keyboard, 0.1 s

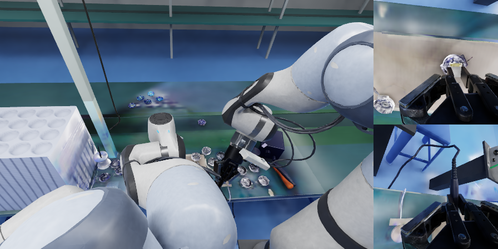R 144 662 335, -47 67 -58, -78 -62 -8, 16. L -65 710 397, 0 100 1, -98 0 -21, 20. Camera 742, 3 70 71, 100 -4 0

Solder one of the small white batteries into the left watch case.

R> x16 L> x20
